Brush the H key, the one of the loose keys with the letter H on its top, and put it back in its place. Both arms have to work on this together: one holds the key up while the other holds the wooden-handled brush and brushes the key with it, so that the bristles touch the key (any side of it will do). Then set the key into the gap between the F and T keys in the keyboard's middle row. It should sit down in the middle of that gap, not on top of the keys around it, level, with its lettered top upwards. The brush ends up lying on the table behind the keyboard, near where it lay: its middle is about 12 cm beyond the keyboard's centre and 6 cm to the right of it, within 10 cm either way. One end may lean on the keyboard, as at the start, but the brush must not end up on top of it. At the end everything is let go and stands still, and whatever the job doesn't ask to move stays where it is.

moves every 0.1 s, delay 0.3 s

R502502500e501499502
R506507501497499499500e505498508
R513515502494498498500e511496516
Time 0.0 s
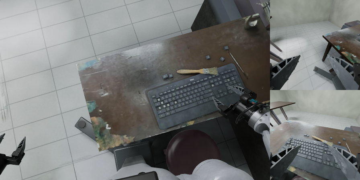C577 R584702293456558568584500555078e607633180 L387703250512559580599499486079e408617144

R519521505493497496500e515494525
R525526507491496495500e518493533
R529529510489495494500e520492542
R533530514487494493500e519492550
R534529518487494492500e517492556
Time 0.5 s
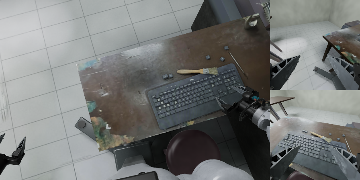C577 R592710295456567560582502557078e611631189 L387703250512559580599499486079e408617144

R534526525488494491500e513493561
R531524529488493490500e508495566
R527521536489493490500e502497569
R521517541490494490500e495499570
R515514544491494490500e489502568
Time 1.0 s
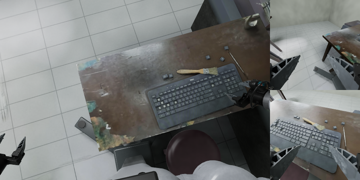C577 R610724304462584540577505564078e618629215 L387703250512559580599499486079e408617144

R506511546492494491500e483505565
R498511545493494492500e478508561
R492504548496494493500e474507556
R486501547497495494500e472508550
R482501541498496495500e472509542
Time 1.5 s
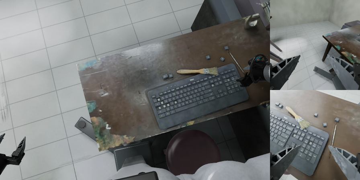C577 R618730324473594523572504570078e614629246 L387703250512559580599499486079e408617144

R481502534498496496500e474509534
R482501527498497497500e477508527
R485501520499498497500e482506519
R490501512e489504511
R496501505e495502504
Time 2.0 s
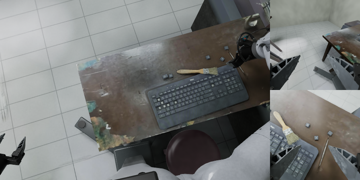C577 R611730343479596518567501574078e603633265 L387703250512559580599499486079e408617144

hold
hold
hold
hold
R500503500500499500460
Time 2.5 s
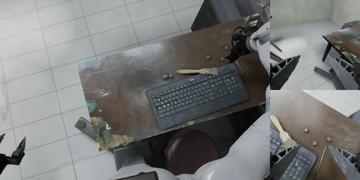C577 R609730346481597517566500575078e599635269 L387703250512559580599499486079e408617144

R500506500500499500460
R499510499500499500467
R499513499500499500486
R500514500500499500495
R500514500
R499515499
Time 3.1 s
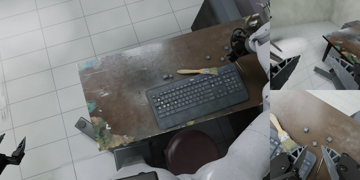C577 R609734346480597517565500576032e597637270 L387703250512559580599499486079e408617144

R499515499500499500500
R499515499
R500515499
R499514499
R499513499499499500500
